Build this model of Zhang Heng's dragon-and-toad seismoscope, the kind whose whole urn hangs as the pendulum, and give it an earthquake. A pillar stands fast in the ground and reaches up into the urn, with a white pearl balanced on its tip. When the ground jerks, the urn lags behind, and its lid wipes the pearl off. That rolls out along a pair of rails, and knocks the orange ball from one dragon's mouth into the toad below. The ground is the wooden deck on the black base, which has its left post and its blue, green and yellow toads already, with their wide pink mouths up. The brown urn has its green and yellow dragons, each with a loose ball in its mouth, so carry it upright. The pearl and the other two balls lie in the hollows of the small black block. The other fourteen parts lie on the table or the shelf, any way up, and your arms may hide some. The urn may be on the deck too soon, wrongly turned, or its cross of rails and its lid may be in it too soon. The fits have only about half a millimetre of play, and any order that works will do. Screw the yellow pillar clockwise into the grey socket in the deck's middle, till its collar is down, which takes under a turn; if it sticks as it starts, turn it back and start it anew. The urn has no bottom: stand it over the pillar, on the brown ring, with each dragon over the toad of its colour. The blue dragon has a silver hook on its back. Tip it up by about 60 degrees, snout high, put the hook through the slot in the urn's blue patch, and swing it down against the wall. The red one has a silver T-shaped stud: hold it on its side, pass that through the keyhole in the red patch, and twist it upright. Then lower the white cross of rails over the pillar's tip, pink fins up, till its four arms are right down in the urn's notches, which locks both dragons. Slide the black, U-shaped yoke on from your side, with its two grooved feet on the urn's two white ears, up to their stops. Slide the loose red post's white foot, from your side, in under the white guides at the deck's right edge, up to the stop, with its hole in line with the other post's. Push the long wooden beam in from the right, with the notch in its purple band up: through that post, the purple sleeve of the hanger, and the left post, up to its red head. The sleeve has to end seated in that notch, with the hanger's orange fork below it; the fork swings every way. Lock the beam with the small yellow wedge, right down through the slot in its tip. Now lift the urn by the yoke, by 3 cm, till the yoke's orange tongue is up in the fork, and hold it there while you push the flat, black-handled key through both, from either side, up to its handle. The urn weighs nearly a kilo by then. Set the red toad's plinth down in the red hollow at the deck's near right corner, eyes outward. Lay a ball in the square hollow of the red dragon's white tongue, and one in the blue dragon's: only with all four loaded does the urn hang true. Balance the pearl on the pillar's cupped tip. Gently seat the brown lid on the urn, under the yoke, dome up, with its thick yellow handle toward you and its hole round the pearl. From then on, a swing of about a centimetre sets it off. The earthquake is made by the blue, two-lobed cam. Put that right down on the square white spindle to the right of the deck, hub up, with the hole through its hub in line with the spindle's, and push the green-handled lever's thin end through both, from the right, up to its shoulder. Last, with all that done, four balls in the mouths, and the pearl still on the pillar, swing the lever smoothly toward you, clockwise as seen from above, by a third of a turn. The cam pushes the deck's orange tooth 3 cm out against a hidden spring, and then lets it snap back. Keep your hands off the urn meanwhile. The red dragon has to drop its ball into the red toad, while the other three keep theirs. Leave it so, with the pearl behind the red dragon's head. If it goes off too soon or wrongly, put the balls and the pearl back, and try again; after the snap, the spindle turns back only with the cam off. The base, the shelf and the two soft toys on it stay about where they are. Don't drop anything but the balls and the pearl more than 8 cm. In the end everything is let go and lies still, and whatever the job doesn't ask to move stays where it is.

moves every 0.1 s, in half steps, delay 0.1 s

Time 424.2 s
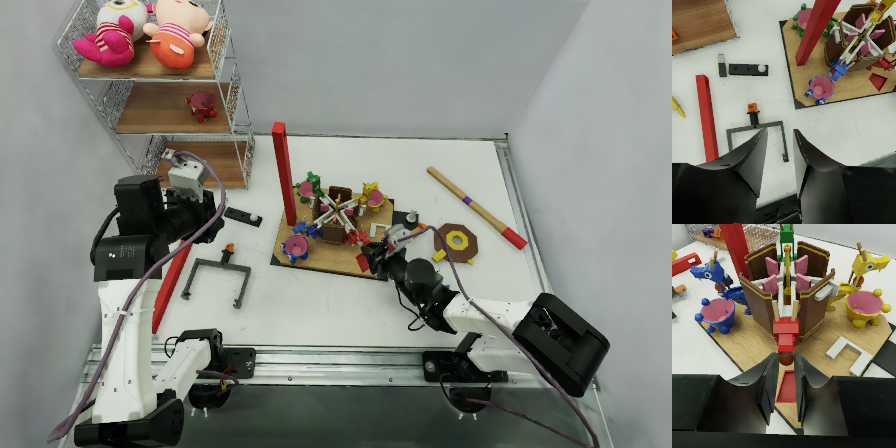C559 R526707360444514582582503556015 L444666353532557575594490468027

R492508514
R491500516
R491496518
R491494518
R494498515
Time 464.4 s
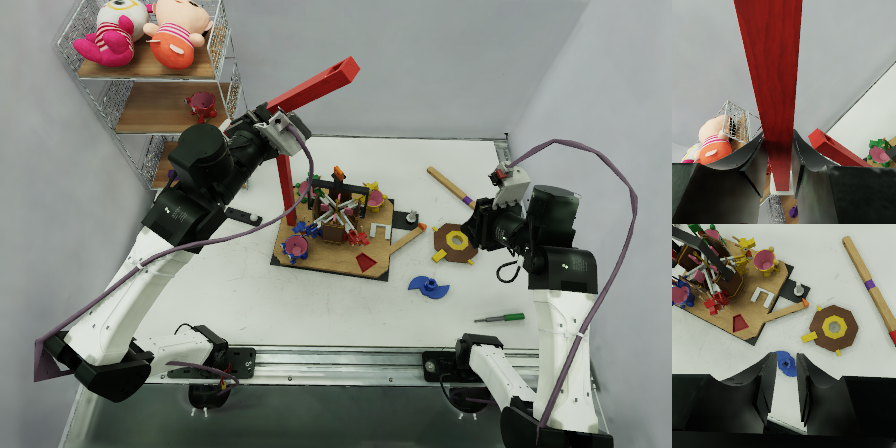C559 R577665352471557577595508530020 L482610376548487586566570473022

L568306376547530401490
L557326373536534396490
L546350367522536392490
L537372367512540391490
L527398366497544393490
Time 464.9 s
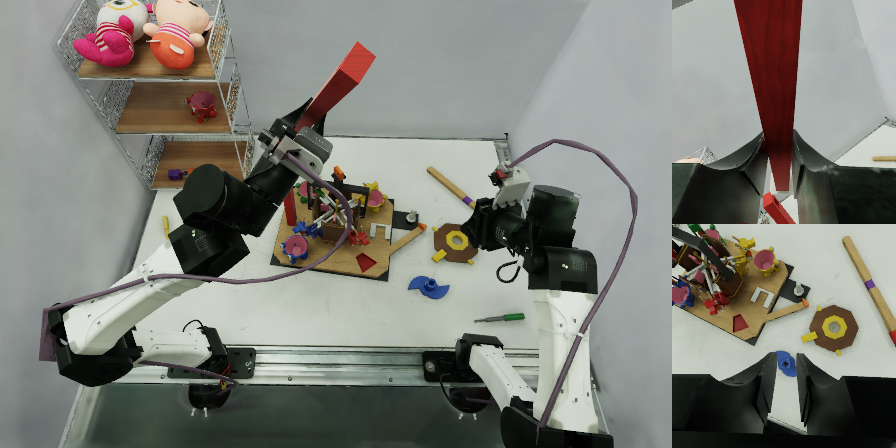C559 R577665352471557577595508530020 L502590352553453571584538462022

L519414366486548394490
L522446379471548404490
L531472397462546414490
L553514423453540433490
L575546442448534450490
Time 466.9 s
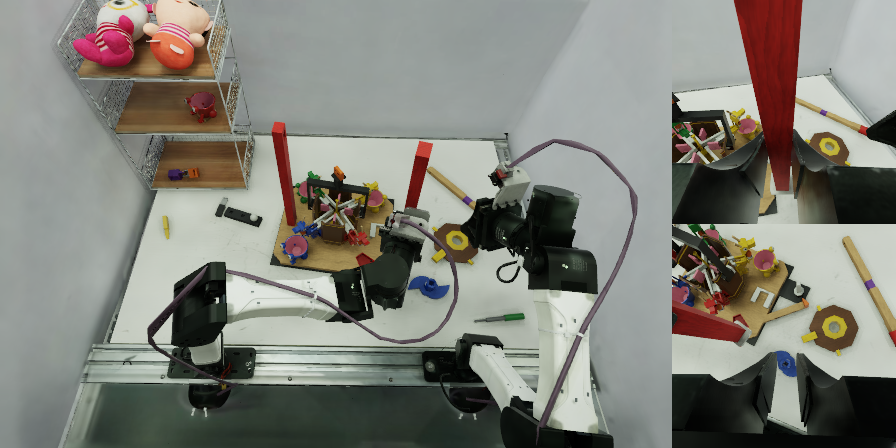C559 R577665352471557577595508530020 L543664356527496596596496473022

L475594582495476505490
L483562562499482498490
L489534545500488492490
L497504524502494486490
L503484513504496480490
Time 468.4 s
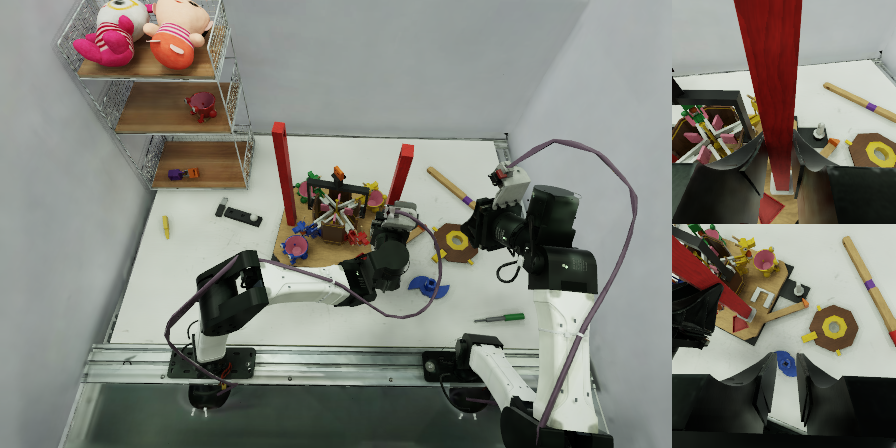C559 R577665352471557577595508530020 L538679368515500599599501485022

L502494499
L502496499
L502496499
L502496499
L502496499
L502496499
L502496499
L502496499
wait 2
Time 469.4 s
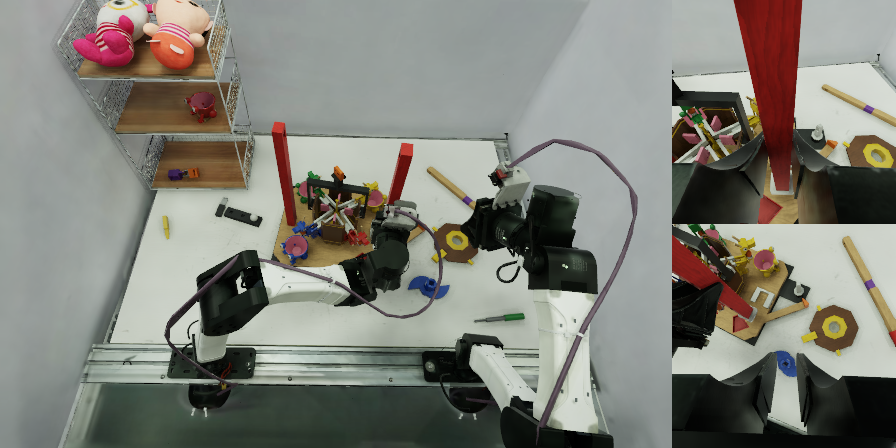C559 R577665352471557577595508530020 L538678369515499599599500485022

hold
hold
hold
L500504500
hold
L500508500
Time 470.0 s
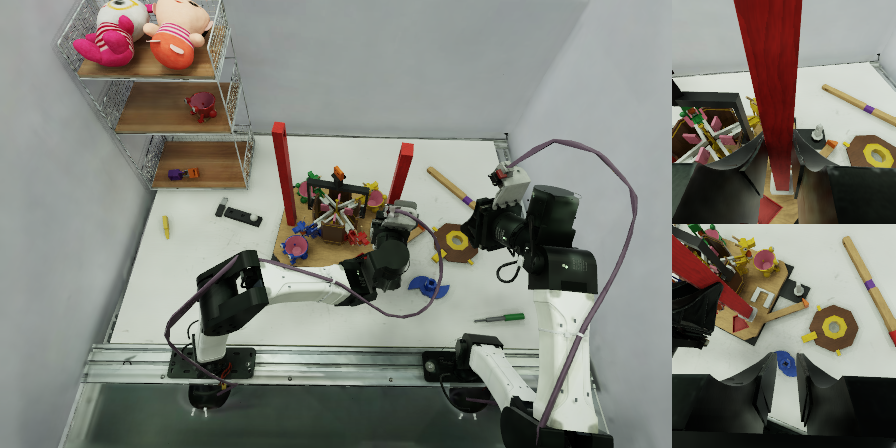C559 R577665352471557577595508530020 L538679369515500599599500485022

L500512500
L499520502
L499528502
L499532502
L497534503
L495538503
L493540502
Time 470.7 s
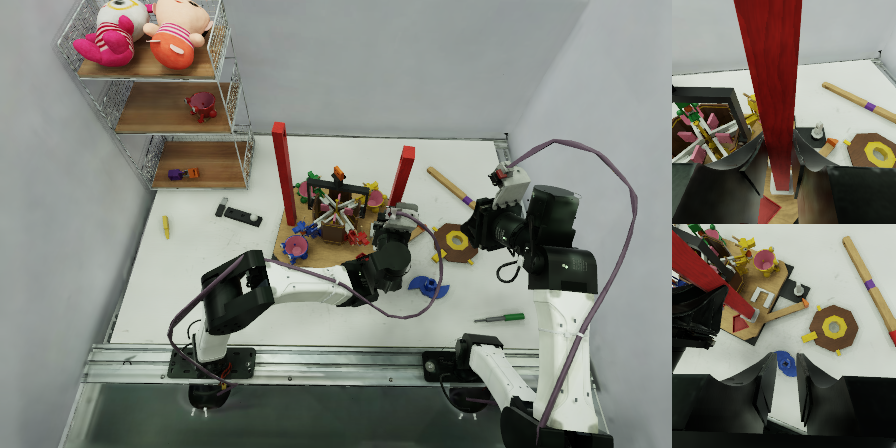C559 R577665352471557577595508530020 L539682369515500599599500485022

L491544504
L489544503
L489536503
L489530503500498500490
L489522503
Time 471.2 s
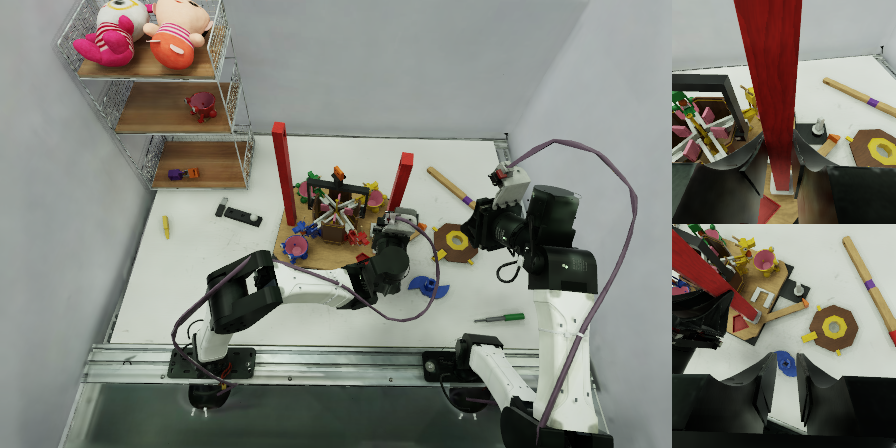C559 R577665352471557577595508530020 L540686369515500599599501485022

L489520503
L489518503
L489520503
L487520503
L489520503
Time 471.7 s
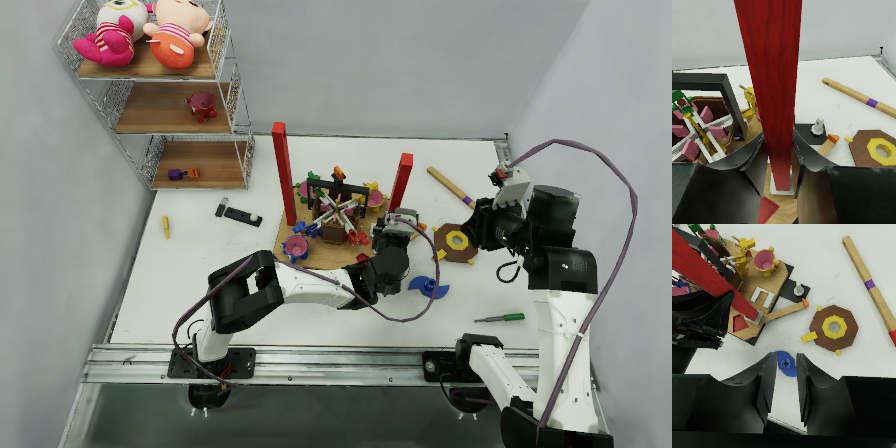C559 R577665352471557577595508530020 L540686369515500599599500485022

L489518503
L493510504
L495502503
L497498503
hold
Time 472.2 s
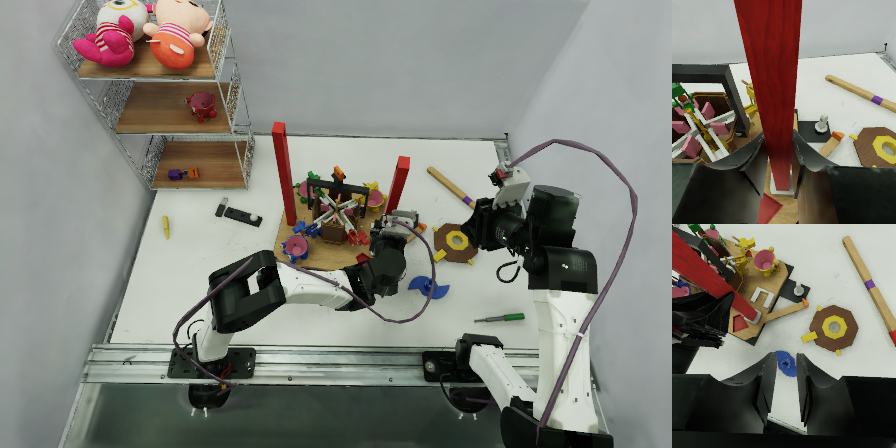C559 R577665352471557577595508530020 L538689369514500599599500486022

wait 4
L502500501
L501504502
L503508505
L504510509
L504514514
L506510514
L508504515
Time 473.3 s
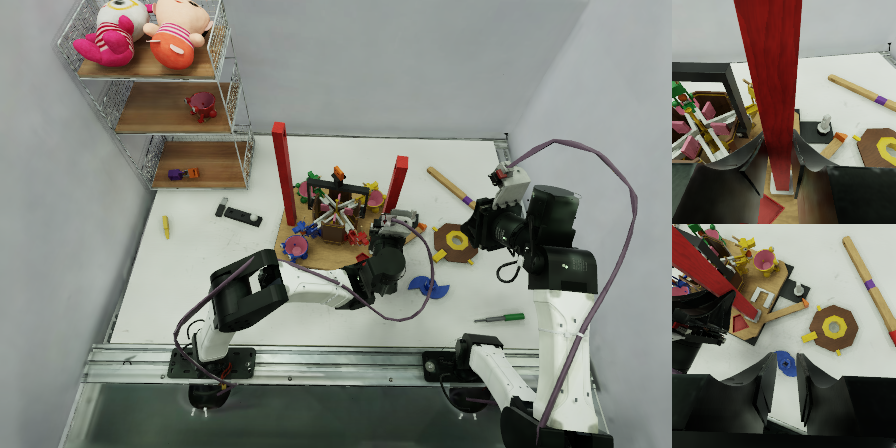C559 R577665352471557577595508530020 L538691371513500599599501487022

L511500511
L512498510
L512498508
L513498506
L513498504
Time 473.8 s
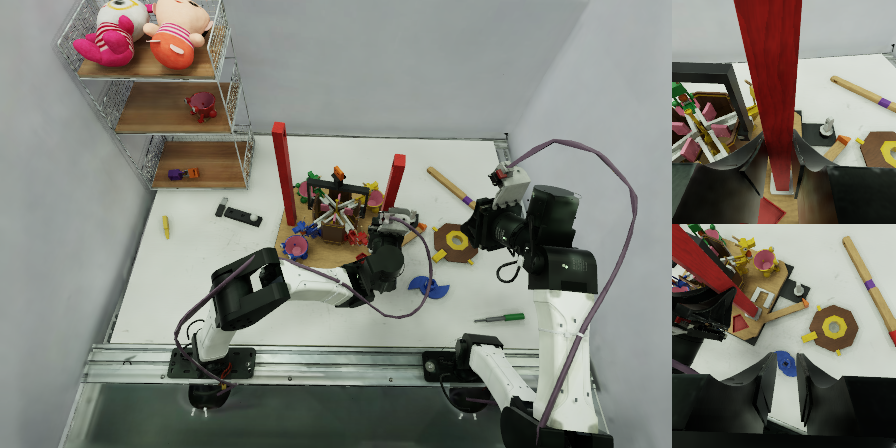C559 R577665352471557577595508530020 L537691372512500599599500488022

L513498504
L513498504
L514498502
L510498501
L506498500
L502498499
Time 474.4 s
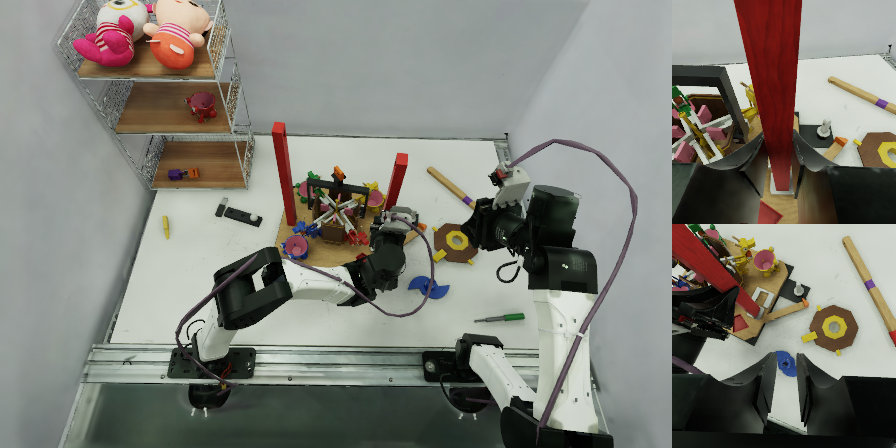C559 R577665352471557577595508530020 L539691373514500599599500486022

hold
hold
hold
hold
hold
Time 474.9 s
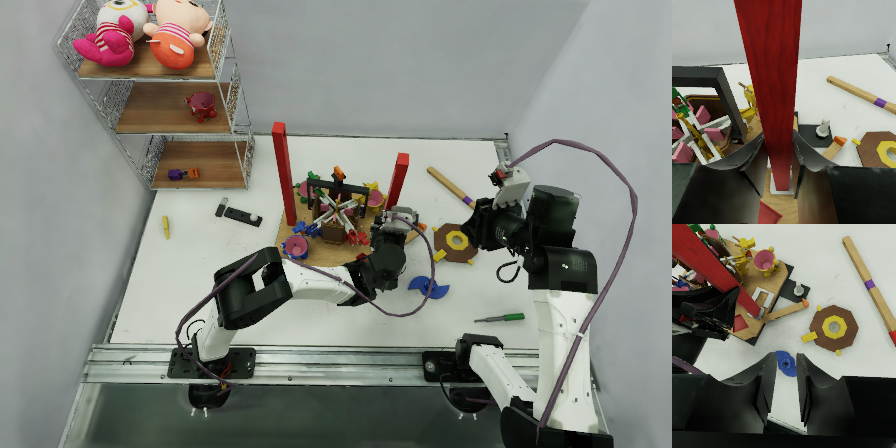C559 R577665352471557577595508530020 L539691373514500599599500486022

L499500502
L500500506
L500498508
L501498513
L500498515
L500498516
L498498514
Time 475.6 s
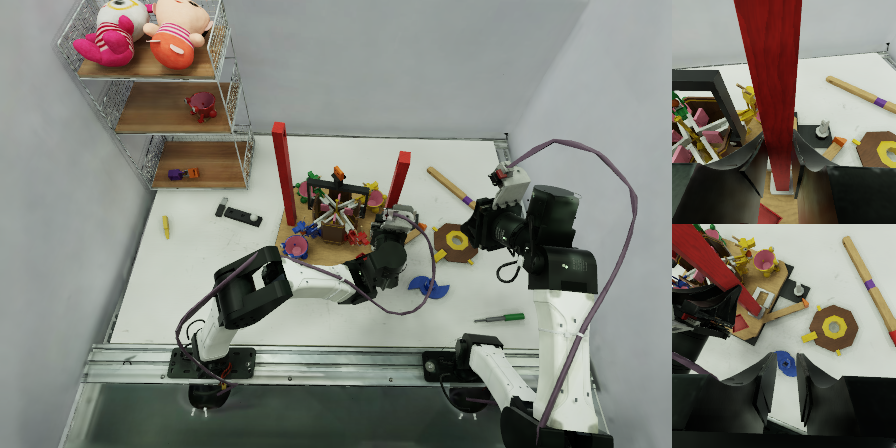C559 R577665352471557577595508530020 L540691374515500599599501485022

L497498512
L496498507
L496500505
L496498505
L496498505
L496498505
L496498505
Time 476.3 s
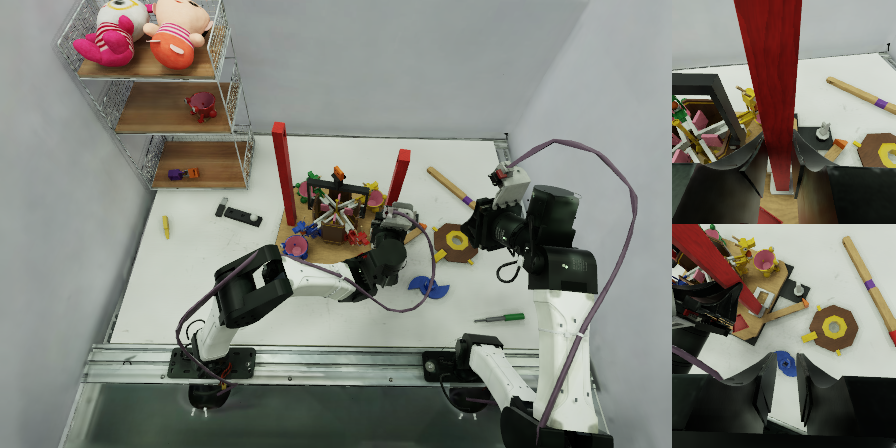C559 R577665352471557577595508530020 L539691375515500599599501485022

hold
hold
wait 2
L499498504
L500500506
L501498511
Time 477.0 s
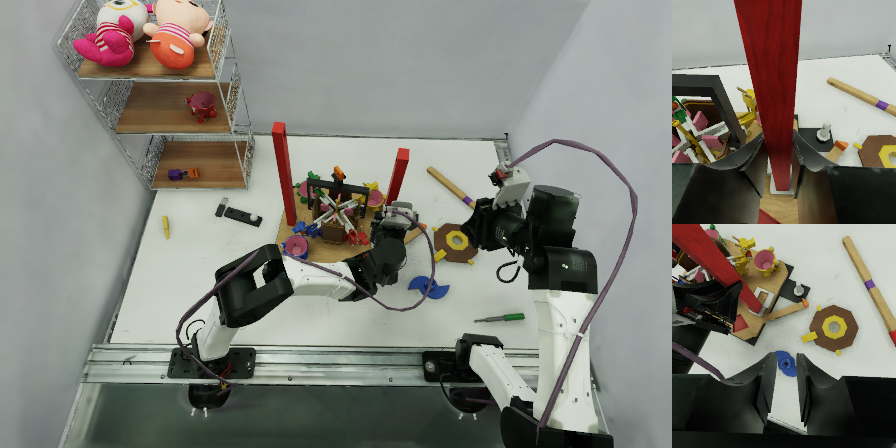C559 R577665352471557577595508530020 L539691376514500599599500486022

L504498516
L503498518
L505498518
L507498519
L507498519
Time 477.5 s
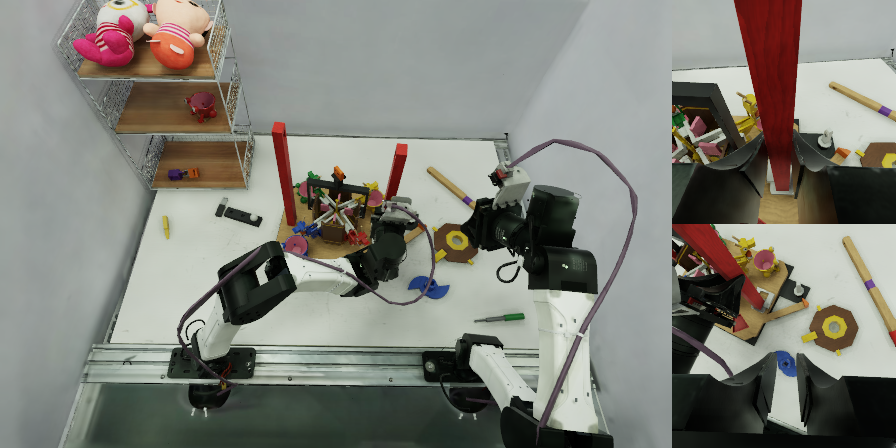C559 R577665352471557577595508530020 L539691380513500599599499487022

L507498519
L507498519
L505496520
L505496518
L504496516
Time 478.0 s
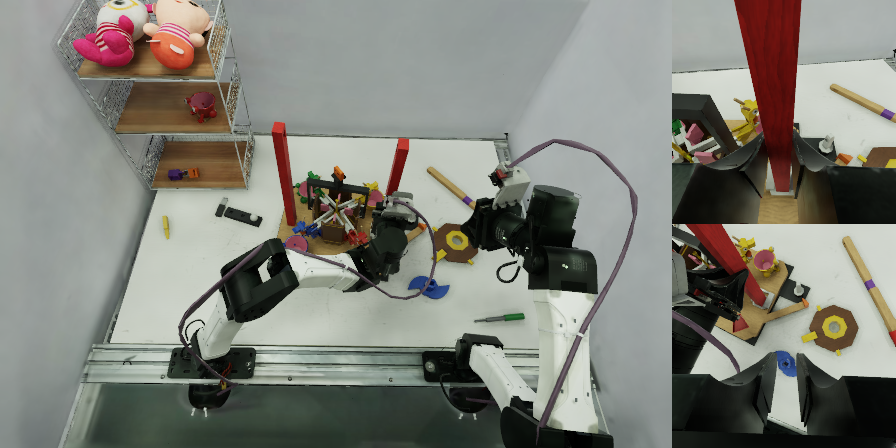C559 R577665352471557577595508530020 L540691383513500599599500487022

L502496509
L502498507
L502496507
L502496507
L502496507
L502496507
L502498507
L502496507
L502498507
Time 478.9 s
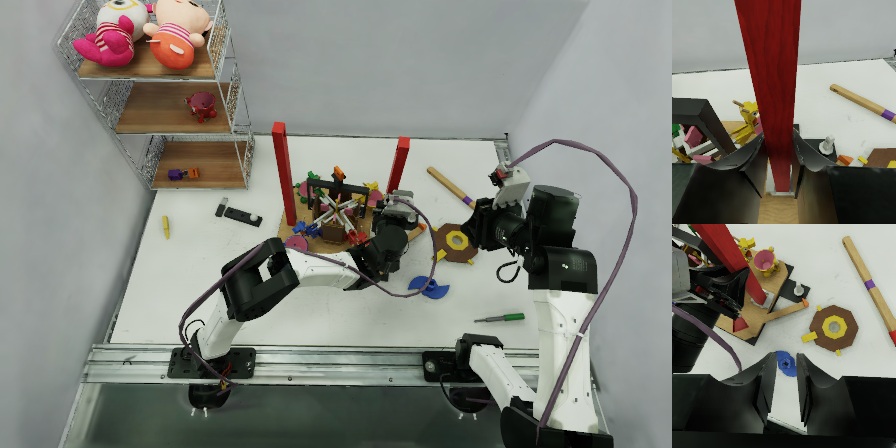C559 R577665352471557577595508530020 L540691383513500599599500487022

L503496505
L503496505
L503496505
L502496507
L501496504502502499490
L501494504
L501494502
L502492501504502499490
L502492501507502498490
L502492501509502498490
L501492504509502498490
L500492506509502498490
L500494506509502498490
L500496508507502498490
L500496508507502498490
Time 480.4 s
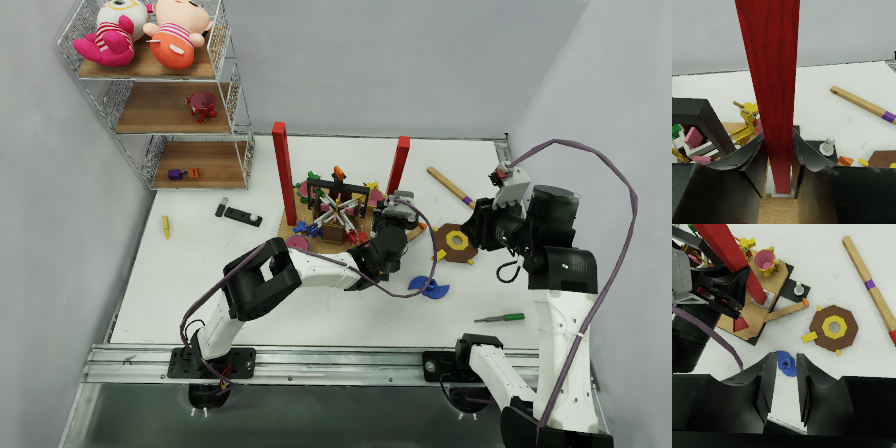C559 R577665352471557577595508530020 L541691383513498599599501487022

L500496508504502499490
L500496508504504499490
L498496506
L500496506
L498496506
L500496506
L500496506
L498496506
L498496506
L498496506
L498496506
L498496506
L500496506
L498496508
L499498504502502499490
L500500500500500500490
L500500500500500500531
L500500500500500500531
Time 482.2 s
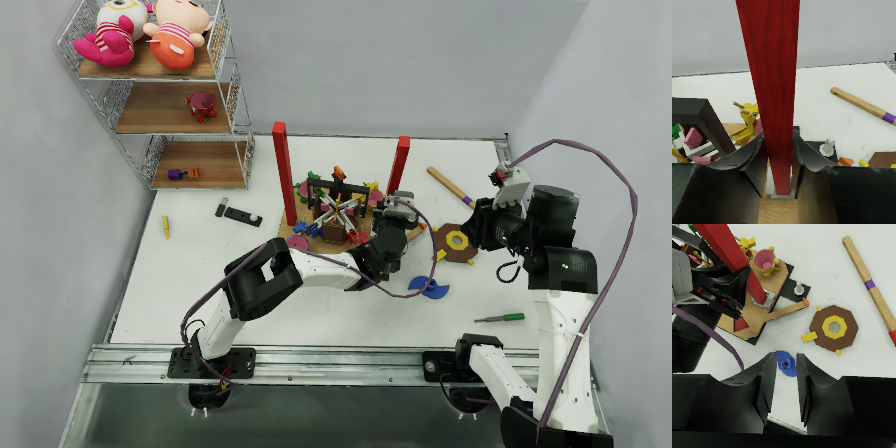C559 R577665352471557577595508530020 L541690384513498599599501488023

L500500500500500500529
L500514492
L505520483498502508500
L505520483498502508500
L502520486498502508500
L499520487496502507500
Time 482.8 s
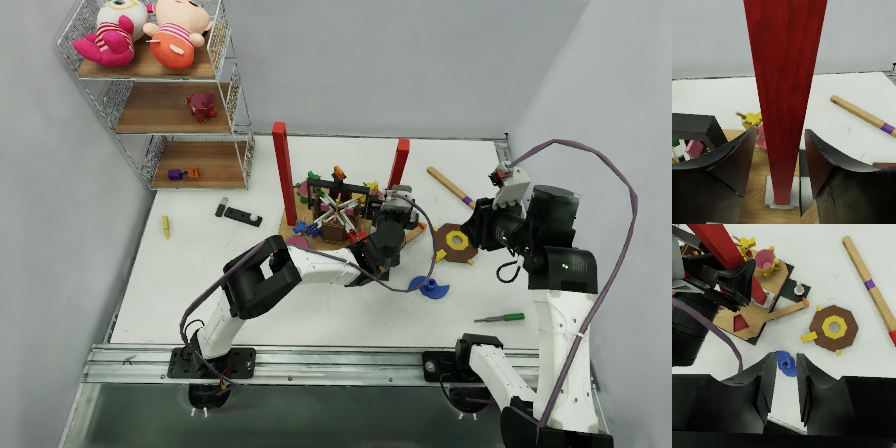C559 R577665352471557577595508530020 L540688386511496599599498489052

L499520489496502507500
L498514491
L496506493499498504500
L494504484
L492502475
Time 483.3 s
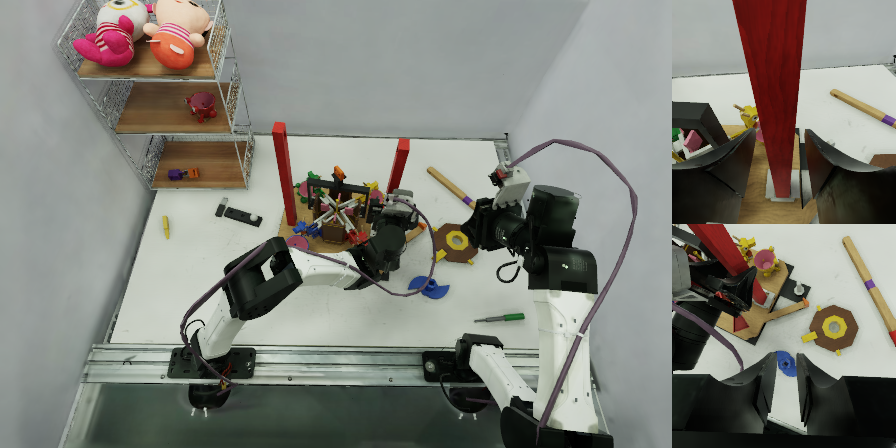C559 R577665352471557577595508530020 L541690384513498599599500487052

L492504456498498506500
L491498443500500508500
L501500436498508529460
L510498436498516545460
L520500443497526568460
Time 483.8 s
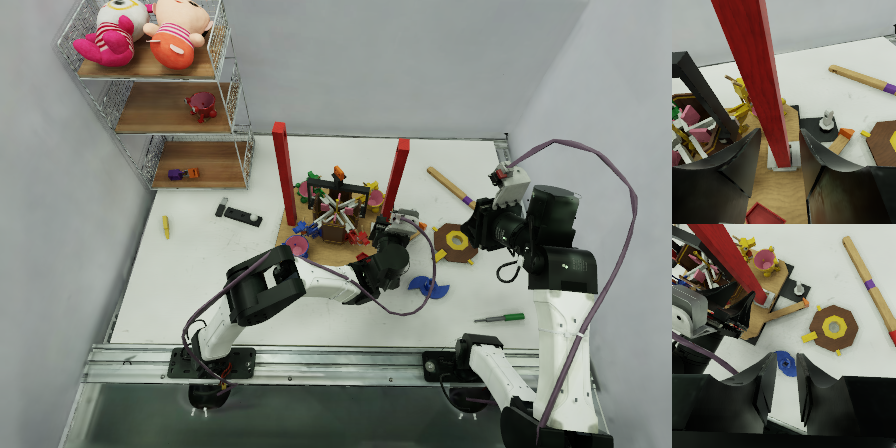C559 R577665352471557577595508530020 L543698373519503598597514481014

L527512447497534584486
L526526451497540599494
L528530454497542605500
L518530466502542611500
L508536477505540614500
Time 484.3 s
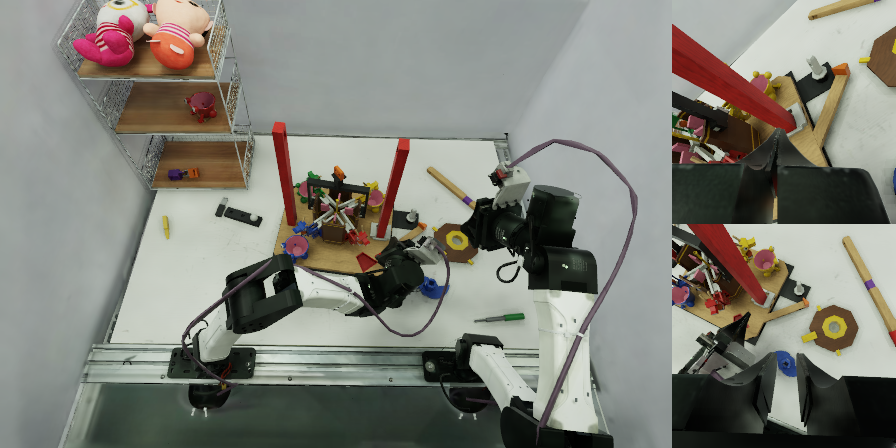C559 R577665352471557577595508530020 L547707362534522591567562460000

L493552494507536614500
L481568507509532615500
L478568521512522599500
L472558532512516584500
L476536541513506558500
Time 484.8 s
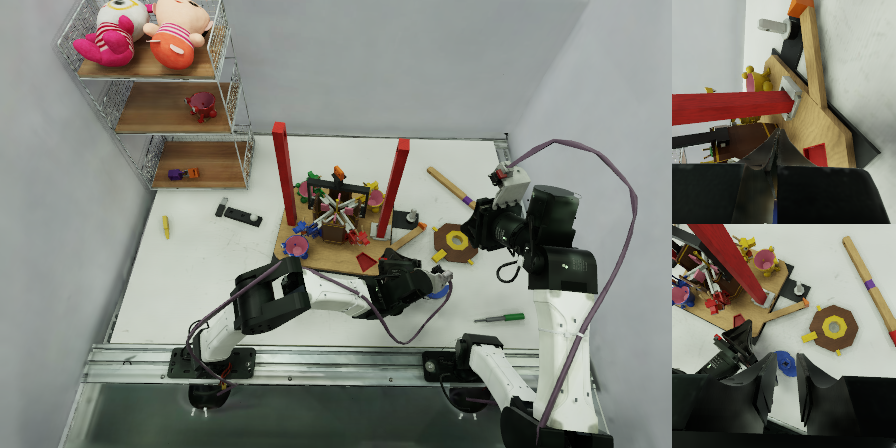C559 R577665352471557577595508530020 L544721361531541586507589455000

L477518552514498539500
L483506562512494522500
L488502565511492511500
L500494566510492503500
L509488563509492496500
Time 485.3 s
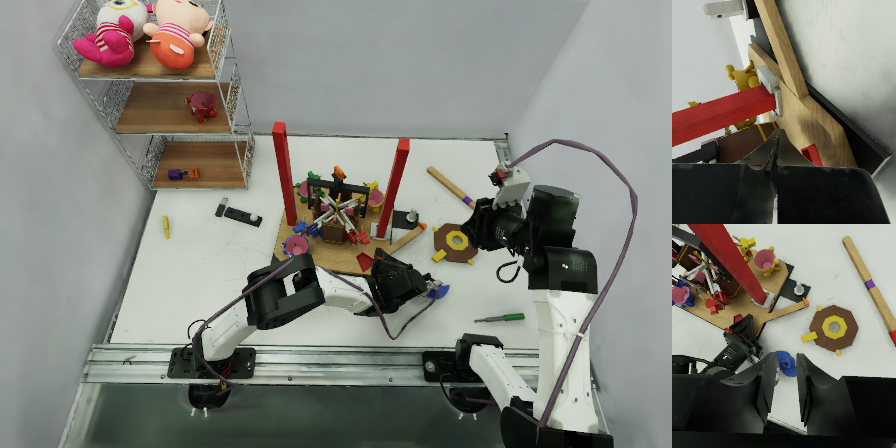C559 R577665352471557577595508530020 L539729367523545586486589457000

L514482552508494492500
L515482544507494490500
L512482532507496491500
L511482526507496491500
L508482523504496493500
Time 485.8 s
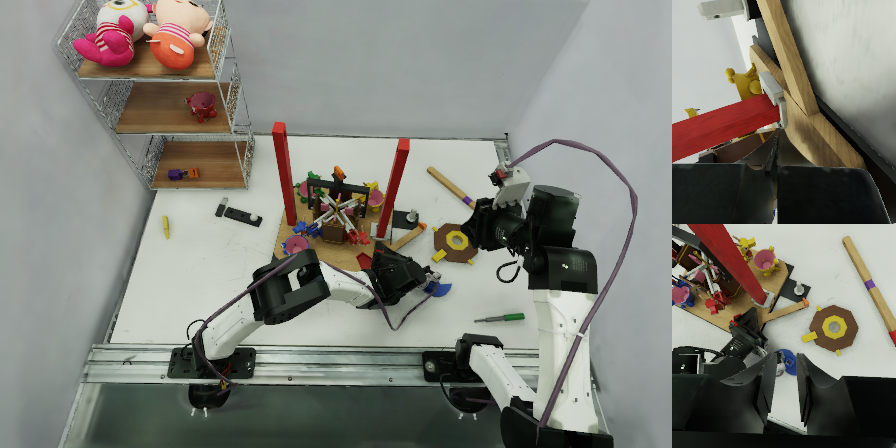C559 R577665352471557577595508530020 L540729372522543588487590459000

L506482523504496493500
L506482523504496493500
L506482523504496493500
L505484520504496493500
L504488514504496495500
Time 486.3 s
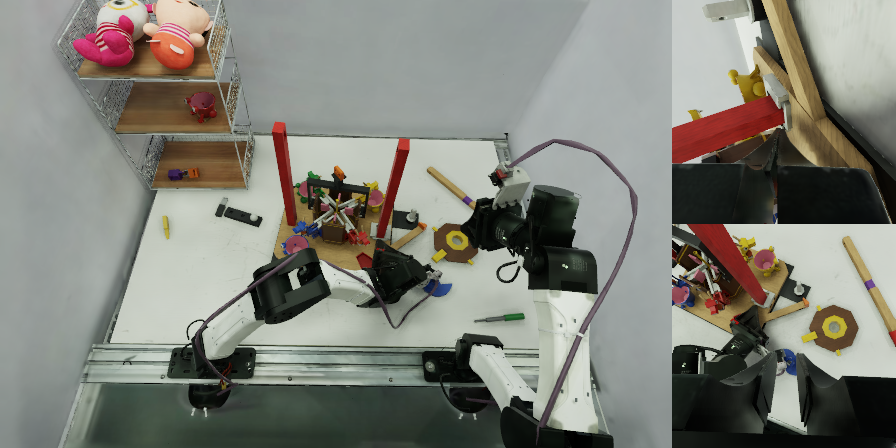C559 R577665352471557577595508530020 L541728374522542588489591460000

L503492505
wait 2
L498500499
hold
L499500502
L500500506
L501498511
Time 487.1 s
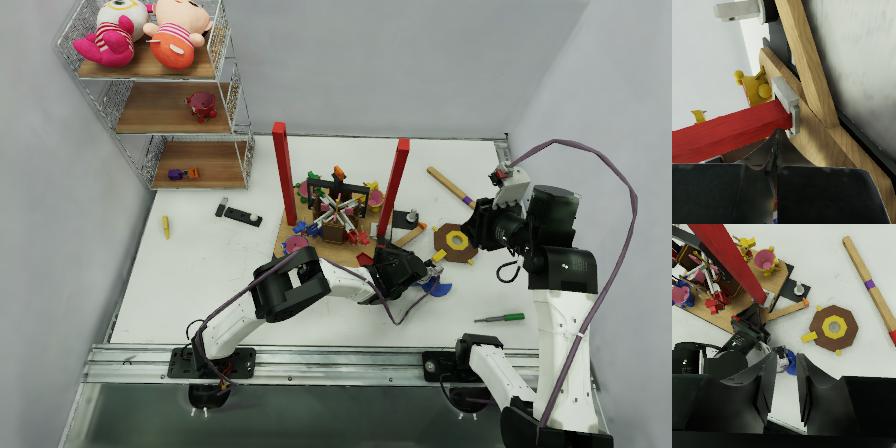C559 R577665352471557577595508530020 L542727375522541589490591460000

L502498515
L499496518
L498498520
L497498518
L498500514
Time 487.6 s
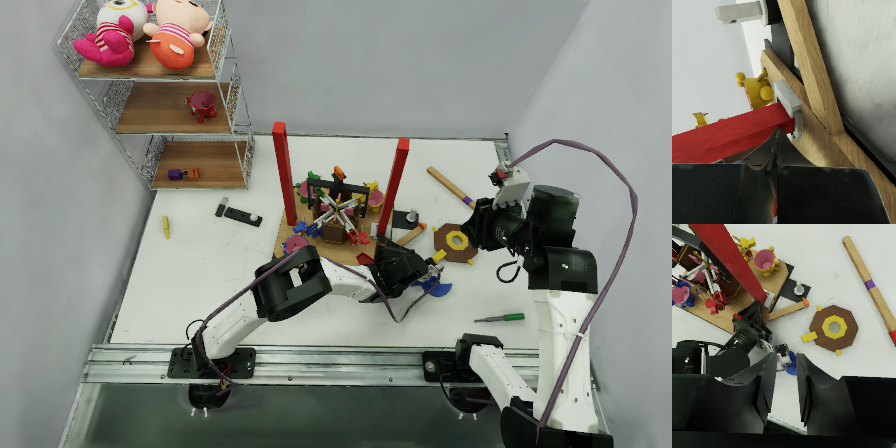C559 R577665352471557577595508530020 L542727376522540589490592461000

L499500512
L499500512
L499500512
L499500510
L500502508
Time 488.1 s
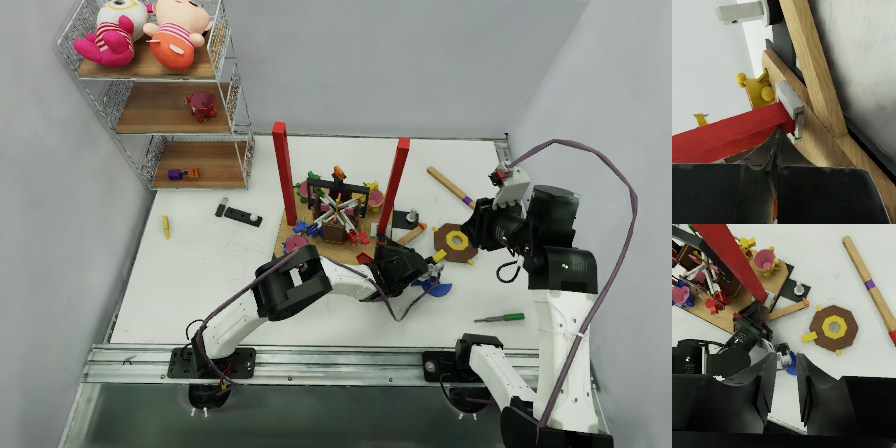C559 R577665352471557577595508530020 L542727377521540589490592461000

L498502506
L498502506
L498502506
L498502506
L498502506
L498502506
L498502506
L498500506
L496502505
L496500505
L499500504
L499504504499500498500
L499506502
L498506493
L496506486
L492502471499498498500
L485500456
L482488432496498499500
L479474411496502501500
L485436392498506501500
L491402377498510499500
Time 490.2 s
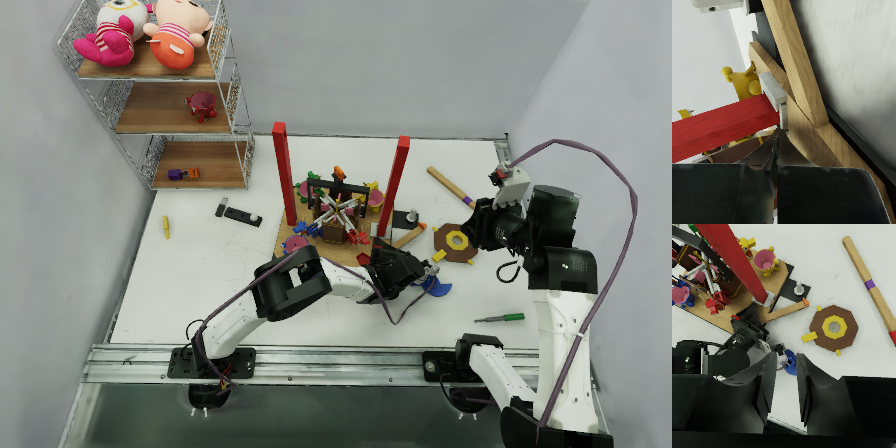C559 R577665352471557577595508530020 L539729372520544588488590458000

L488378372501514498500
L478376373500514500500
L457386380498512501500
L448398383497512503500
L425408404490506497500
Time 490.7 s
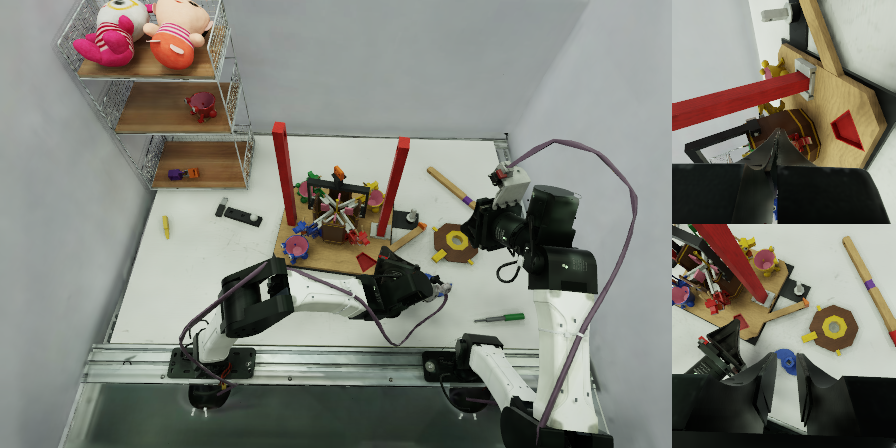C559 R577665352471557577595508530020 L540706354533543584490590458000

L407412424486502490500
L379420458477492477540
L363426478472484465540
L347440488467478455540
L338454492464474452540
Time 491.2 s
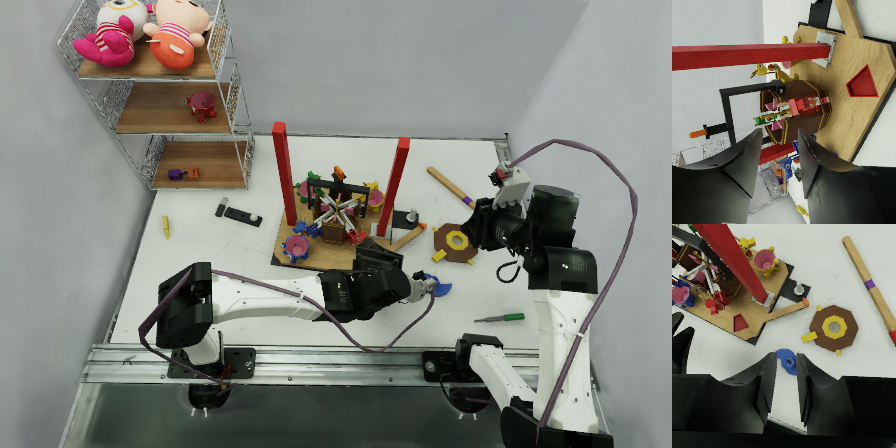C559 R577665352471557577595508530020 L522686350538544581509586449042

L340472484463476448540
L348484478462476444530
L365494491464474436509
L382498506466470430500
L395500533473466426500
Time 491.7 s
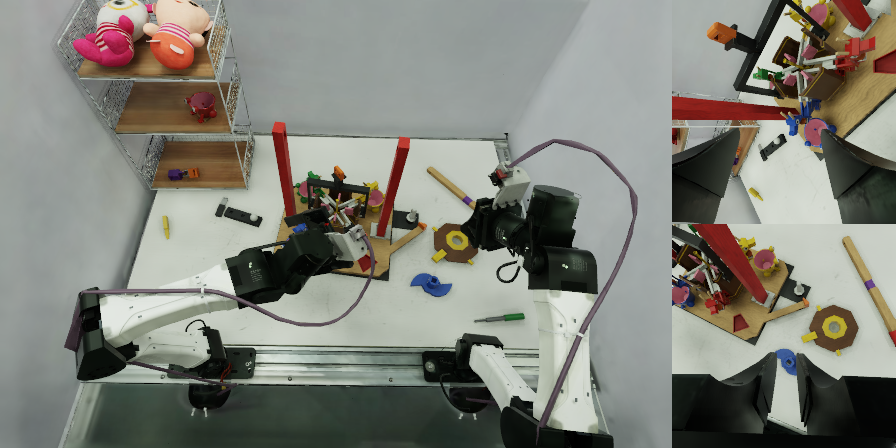C559 R577665352471557577595508530020 L492673355539541582553563444086

L403498548479466421500
L407488551489468420500
L411470550499470416500
L413450536513476418500
L413436529522478421500
